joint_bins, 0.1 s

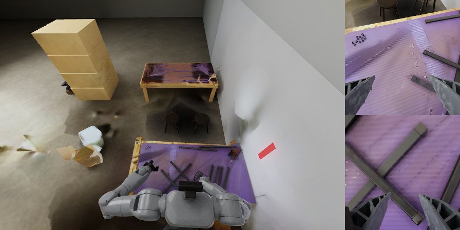R joints -87 -54 33 -82 82 27 -40, 235 -164 80, 15 4 -99, -3 -100 -5, 41. L joints 96 -25 -52 -100 -63 20 11, 354 287 230, 54 -17 -83, -28 -96 2, 83. Camera -58 67 1539, 63 4 -78, 5 -100 -1

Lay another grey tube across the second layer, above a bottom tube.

126 132 137 131 139 127 126 128 128 128 128 128 128 128 128 255
